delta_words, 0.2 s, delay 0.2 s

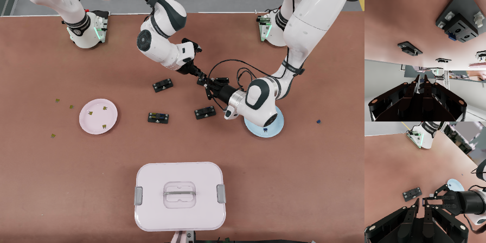R 68 891 550, 60 79 11, 62 -37 -69, 18. L 89 923 534, -63 37 69, -73 4 -68, 16. Camera 1034, -2 94 35, 100 2 0

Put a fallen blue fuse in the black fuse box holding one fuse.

R right 7 down 13 near 4 tipaway 0 close 1 L right 0 tipaway 0 close 16
